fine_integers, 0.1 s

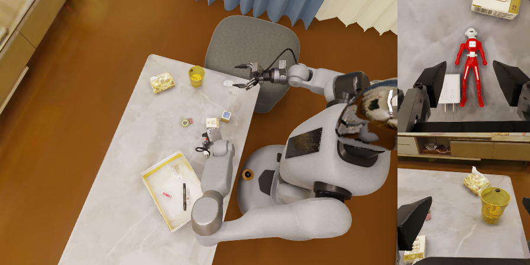R 381 -352 264, 95 14 -28, 14 -99 -1, 98. L 403 -62 67, 23 -37 -90, -85 -53 0, 57. Camera 361 324 1360, 8 -30 -95, -96 -29 1
38051,-35221,26379,-24342,-1691,-18304,9840,40276,-6206,6738,25028,-13967,5765,5671

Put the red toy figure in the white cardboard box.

38055,-35205,26380,-24342,-1695,-18302,9840,40080,-6525,5953,25088,-13968,5603,5673
